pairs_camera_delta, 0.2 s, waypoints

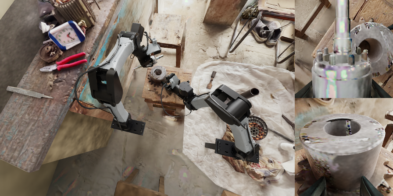R 115 -114 831, -63 -58 52, 73 -67 14, 41. L 13 -218 753, 46 15 88, 38 86 -34, 54. Camera 797, -11 -30 -95

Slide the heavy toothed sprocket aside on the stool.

R: position x=-14 y=-13 z=-2 rotation rx=+1.5 ry=-0.1 rz=-0.1 grip=-1 | L: position x=+0 y=+0 z=+0 rotation rx=+0.0 ry=+0.0 rz=+0.1 grip=-41
